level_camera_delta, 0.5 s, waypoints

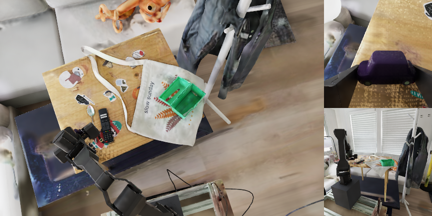R -370 1074 204, -42 77 48, 76 0 65, 67. Camera 1105, 0 96 29, 100 0 0

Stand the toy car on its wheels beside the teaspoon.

R495500509509501507494
